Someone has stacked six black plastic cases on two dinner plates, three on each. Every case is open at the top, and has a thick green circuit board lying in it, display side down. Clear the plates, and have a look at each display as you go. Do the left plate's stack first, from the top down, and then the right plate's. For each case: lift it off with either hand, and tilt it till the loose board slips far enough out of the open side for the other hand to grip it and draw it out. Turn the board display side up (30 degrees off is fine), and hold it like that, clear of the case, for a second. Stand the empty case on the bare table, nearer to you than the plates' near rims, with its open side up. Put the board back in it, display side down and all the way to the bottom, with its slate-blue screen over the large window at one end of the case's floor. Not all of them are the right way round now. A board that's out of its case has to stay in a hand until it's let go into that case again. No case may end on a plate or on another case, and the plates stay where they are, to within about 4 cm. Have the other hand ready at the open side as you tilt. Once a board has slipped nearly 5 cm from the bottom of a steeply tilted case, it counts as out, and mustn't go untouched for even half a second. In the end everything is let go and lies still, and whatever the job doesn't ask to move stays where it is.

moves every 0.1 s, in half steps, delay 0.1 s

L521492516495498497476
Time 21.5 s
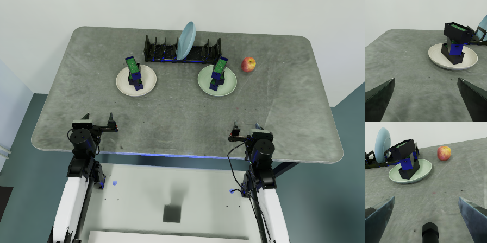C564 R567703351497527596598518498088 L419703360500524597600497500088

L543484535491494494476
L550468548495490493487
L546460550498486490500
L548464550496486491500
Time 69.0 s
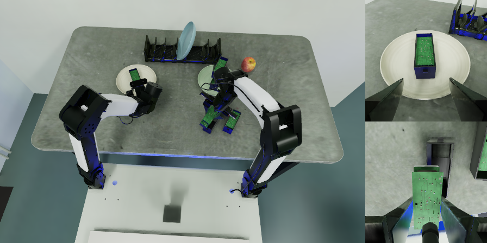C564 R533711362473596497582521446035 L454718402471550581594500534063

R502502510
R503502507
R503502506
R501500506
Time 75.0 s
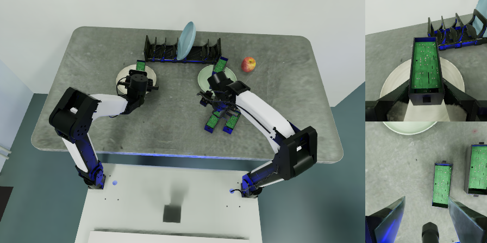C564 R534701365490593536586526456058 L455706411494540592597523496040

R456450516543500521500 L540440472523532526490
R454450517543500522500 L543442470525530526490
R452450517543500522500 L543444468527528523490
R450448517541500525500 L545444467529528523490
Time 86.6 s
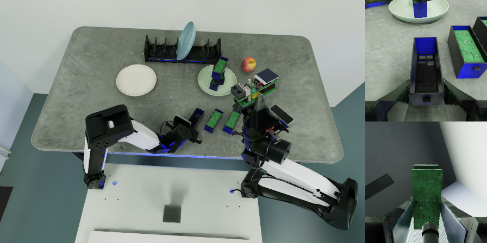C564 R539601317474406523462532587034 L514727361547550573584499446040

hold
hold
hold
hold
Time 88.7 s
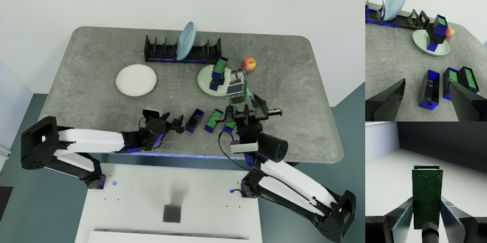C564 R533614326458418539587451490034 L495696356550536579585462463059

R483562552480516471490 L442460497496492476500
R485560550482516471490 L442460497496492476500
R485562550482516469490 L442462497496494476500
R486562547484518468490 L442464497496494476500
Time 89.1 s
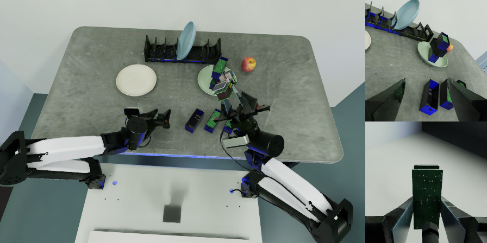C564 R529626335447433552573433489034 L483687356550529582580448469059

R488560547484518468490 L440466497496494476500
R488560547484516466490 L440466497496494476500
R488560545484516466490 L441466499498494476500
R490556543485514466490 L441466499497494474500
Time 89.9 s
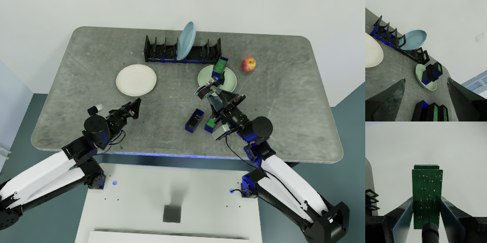C564 R522652352434479572531405501034 L460674357547512587562425477059

R495548538489510463490 L478484502502500477500
R492548534489508463490 L488486502502500479500
R494546534489508463490 L494488503503500481500
R494544534489508463490 L498490502503500485500
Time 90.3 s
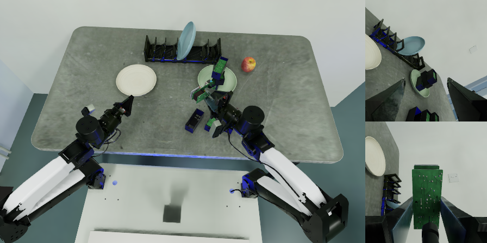C564 R520664358434505575506401512034 L455672358546506589553418479059

R494542534487506464490 L498488502503502485500
R494542532487504464490 L498488502504502487500
R496542531487502464490 L498490500502502489500
R495544529487502464490 L500490500502500491500
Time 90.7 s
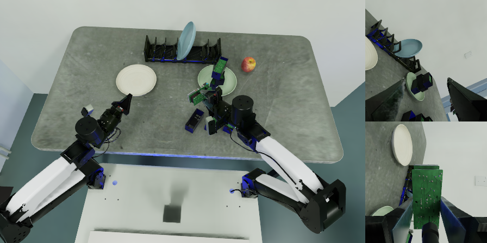C564 R519675363440531574481405524034 L455672359545502589547415478059

R495544527485500464490 L500492500502500491500
R495542525485498466490 L500494498503502493500
R495542525484496466490 L500494498
R494544523483496464490 L502494498
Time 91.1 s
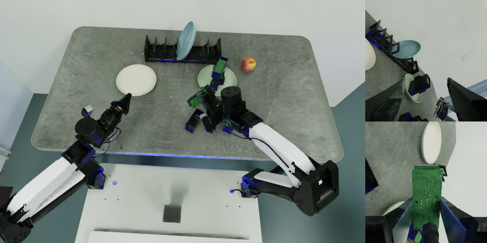C564 R518686367448554566459416536034 L454672359545500589545413478059

R496544521481494465490 L502494498
R497544519482494467490 L502494498
R497544519480492467490 L502496498
R497546517478490468490
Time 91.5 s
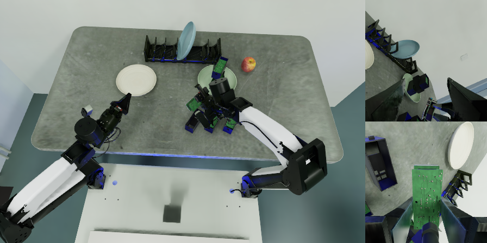C564 R517695370459574554440434545034 L455671359546499589544413477059

R498546513478490470490
R500530508488494480490
R500526508489494484490
R498522511487494484490
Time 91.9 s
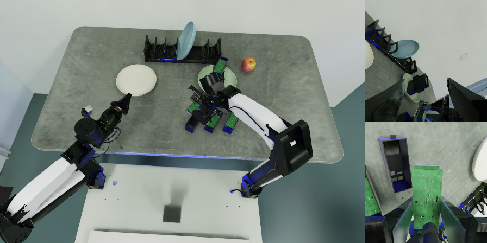C564 R517703370469586541428451549034 L455671359546499589543413477059

R498526509486492482490
R499518504492496487490
R499516506494496491490
R497514507492496491490
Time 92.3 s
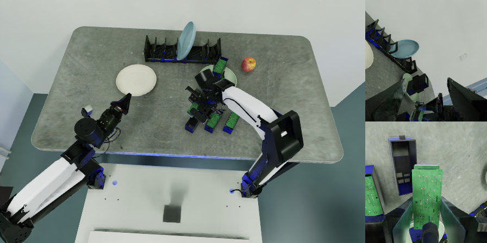C564 R517707371476592531422463550034 L455671359546499589543413477059

R497518507492496489490
R499518504492496489490
R501518506492496489490
R501516506492496491490
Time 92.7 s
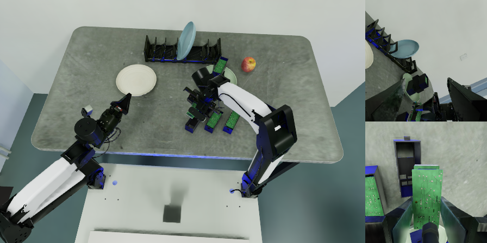C564 R517710371481595524419471550034 L455671359546499589543413477059

R501510504497498494490
R499506504
R499504506
R499502506
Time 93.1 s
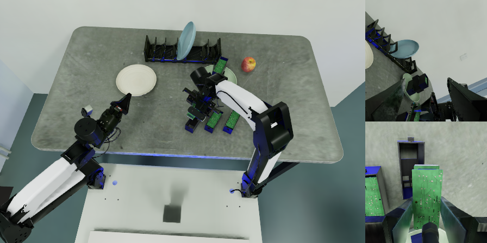C564 R517711371483596521417474550034 L455671359546499589543413477059

R499502506
R499502506
R497502507
R497502505
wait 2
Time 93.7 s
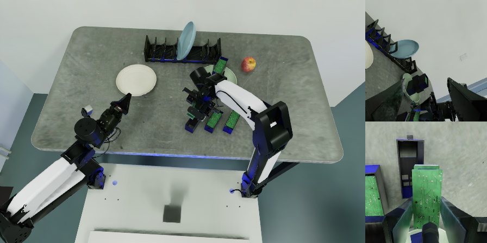C564 R517711371483596522417474550034 L455671359546499589543413477059

hold
hold
R500510478498498502490
R500520455496496503490
R499514462
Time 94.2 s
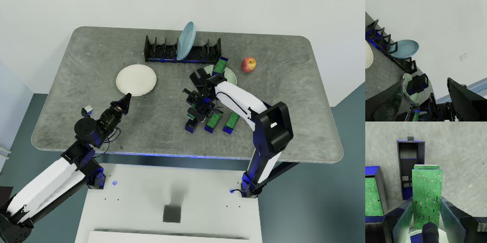C564 R517713369483596522417474549034 L455671359546499589543413477059

R496508480
R497508493
R496512489
R493510487
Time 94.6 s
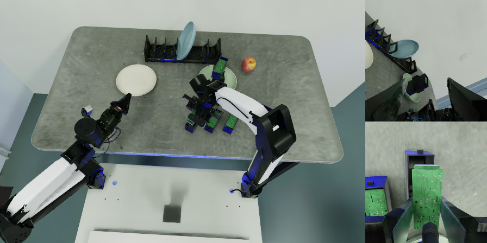C564 R517715366483596521416475548035 L455671359546499589543413477059

R493506487
R493502485
R495500487497502505490
R498502488493502507490
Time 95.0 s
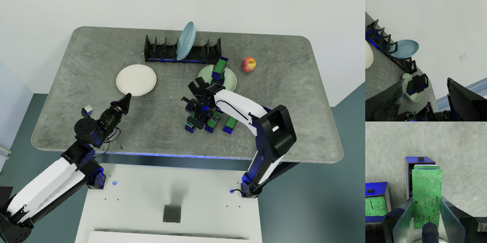C564 R516717364482596520416474548035 L455671359546499589543413477059

R502504491488502510490
R505506493482500512490
R508508490485500505490
R510506488490498500490
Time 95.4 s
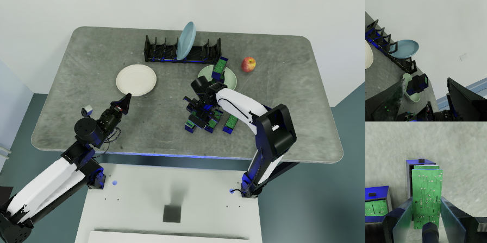C564 R516717363478596515418474551035 L455671359546499589543413477059

R508504488491498494490
R504504491488498488490
R503510493484498481490
R503512493483500475490
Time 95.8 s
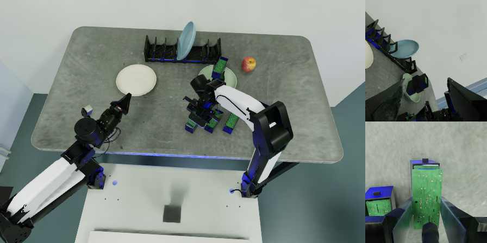C564 R517718363482598509417480551035 L455671359546499589543413477059

R505516493483502475490
R505516493486502478490
R506512491489502486490
R506508491492502491490
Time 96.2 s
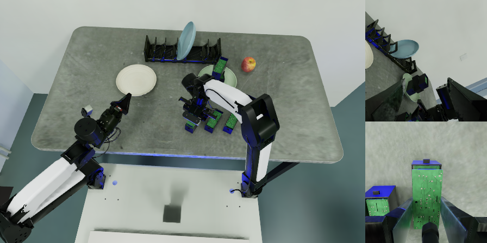C564 R516721364495600502415495552035 L455671359546499589543413477059

R504508491495500497490
R505506493
R505504493
R505504493
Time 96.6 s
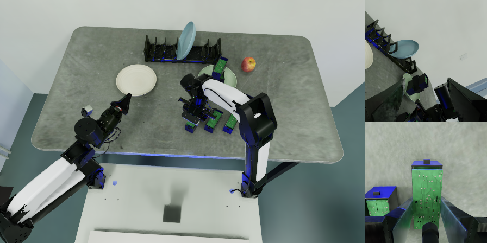C564 R516721363497600501415497552035 L455671359546499589543413477059

R505504493
R505504493
R505504493
R503502493
R503502495
hold
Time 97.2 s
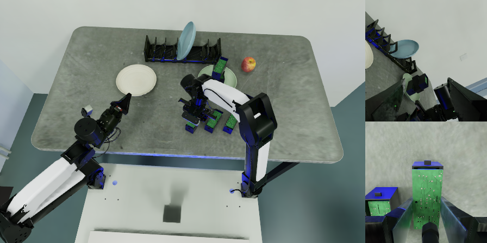C564 R517722363498600500415498552035 L455671359546499589543413477059

hold
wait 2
R500500498500500500530
R500500498500500500530
R500500500500500500525
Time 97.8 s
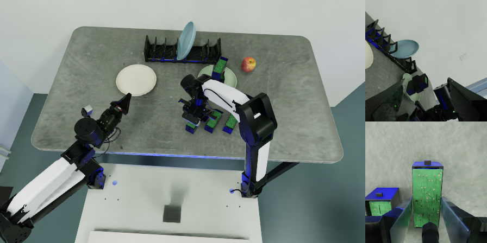C564 R517722363498600499415499552048 L455671359546499589543413477059

R500500500500500500506
hold
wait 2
R500470500
R498442500
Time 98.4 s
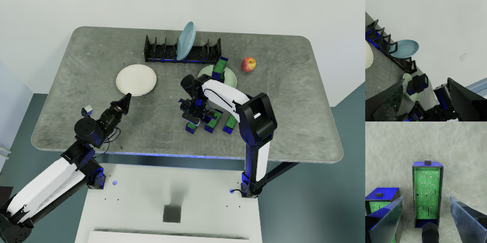C564 R517722362498600499415499552063 L455671359546499589543413477059

R498450502500548500500
R500476500498594500500
R502496498496624499500
R498498500496632499500
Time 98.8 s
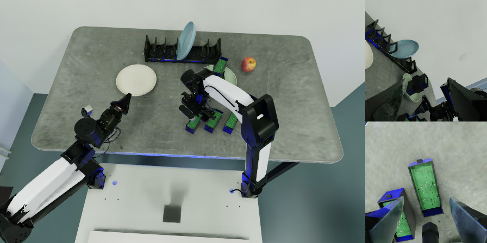C564 R517715363498600499438500578063 L455671359546499589543413477059

R496498503498634498500
R497498505498634500500
R497498505498634500500
R497498507498634500500
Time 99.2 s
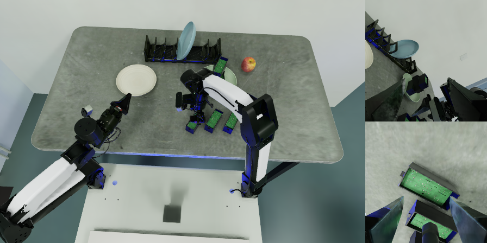C564 R517715363499600497514503599063 L455671359546499589543413477059

R498478511512598500500
R501458516524564498500
R505446526534542496500
R510446531536536495500
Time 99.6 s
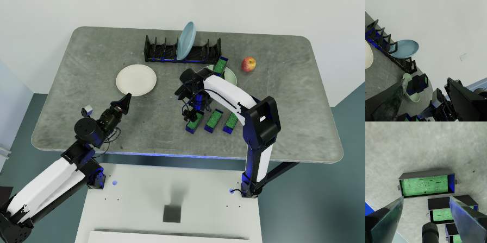C564 R517711364500600504564497577063 L455671359546499589543413477059

R515452538536536495500
R516454544536536497500
R517456548536536499500
R518456552539536501500
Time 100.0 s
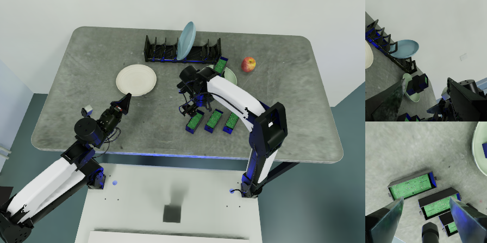C564 R520703368506597522577482561063 L455671359546499589543413477059

R521458555539536501500
R523460559539536503500
R523464559540536505500
R526464560540536507500
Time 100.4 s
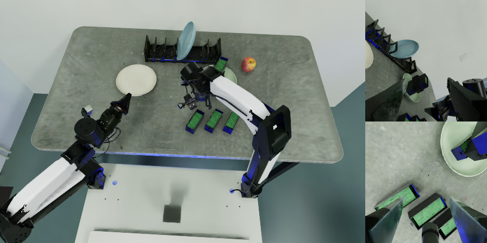C564 R523697376511592539588473540063 L455671359546499589543413477059

R526468562540536507500
R526470562540536507500
R526474560540536509500
R526476560541536511500
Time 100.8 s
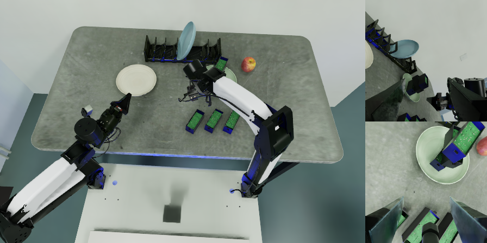C564 R528694385517583553594470516063 L455671359546499589543413477059

R525478558541536513500
R525480558541536513500
R524484554541536513500
R522488551539534513500
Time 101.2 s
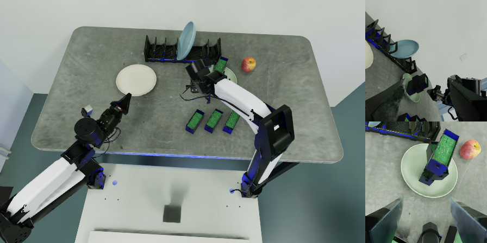C564 R532693393524573564597476492063 L455671359546499589543413477059

R515490536528524509500
R514492532528522509500
R516496530528522509500
R516496530528522509500
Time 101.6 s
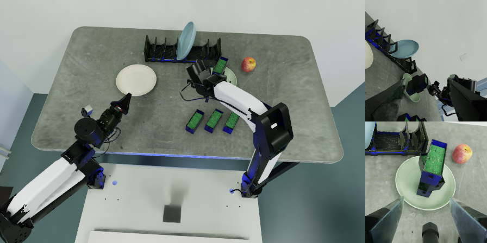C564 R534694398528565571596484477063 L455671359546499589543413477059

R513490524522518506500
R510490521521516504500
R512494518522516506500
R512498518522518506500
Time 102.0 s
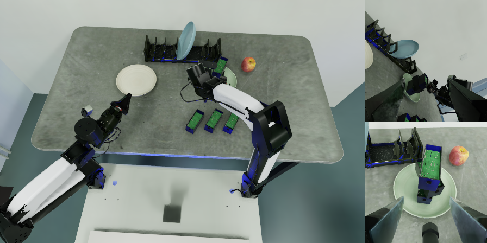C564 R536695400532559574594490468063 L455671359546499589543413477059

R510496521522518508500
R512496518520516507500
R508492513515512503500
R508488511512510500500
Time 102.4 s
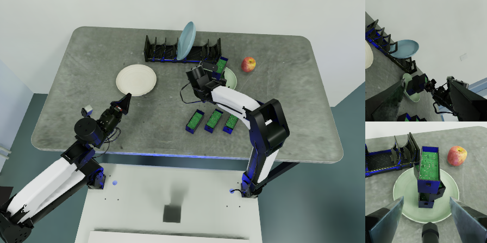C564 R537697402534555576592496462063 L455671359546499589543413477059

R507488507510508500500
R505486507508506500500
R505488507508506500500
R505488507508504500500
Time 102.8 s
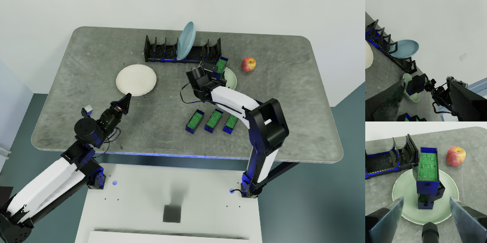C564 R537697402535554576592496460063 L455671359546499589543413477059

R503488506506504501500
R503494504
R502496502
hold
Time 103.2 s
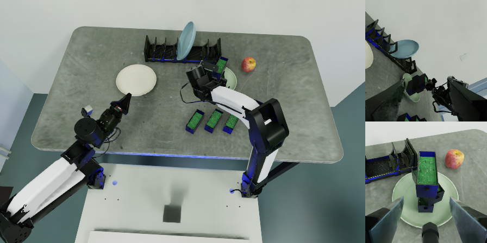C564 R537695403537552577591498458063 L455671359546499589543413477059

hold
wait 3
R510512519
R519522537
R521526545
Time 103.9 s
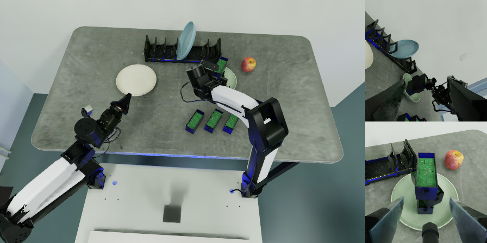C564 R539697405538552577590498457063 L455671359546499589543413477059

R509520539
R504516534
R500510520
R499508516
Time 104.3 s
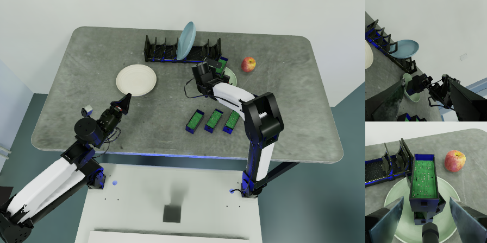C564 R543701411539552576590497456063 L455671359546499589543413477059

R497506517
R499508518
R499508516
R499508516
